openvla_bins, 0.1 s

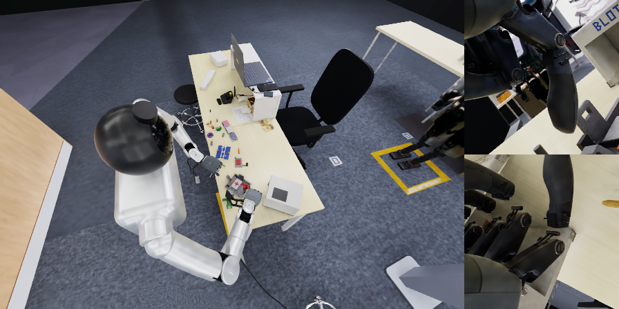R 78 272 1047, -3 58 82, 34 -76 55, 35, tips 22 90 50, 6 150 132, -22 87 78, -43 102 82, -63 120 75. L -105 117 1109, 39 40 83, -76 -37 54, 30, tips 20 -59 62, 15 -136 137, -18 -101 59, -38 -117 63, -56 -130 67. Camera 1081, 0 -56 -83

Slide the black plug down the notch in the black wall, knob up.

129 128 130 130 129 127 104 128 128 128 128 128 128 128 128 128 128 128 128 128 128 128 128 128 128 128 128 128 85 128 128 128 128 128 128 128 128 128 128 128 128 128 128 128
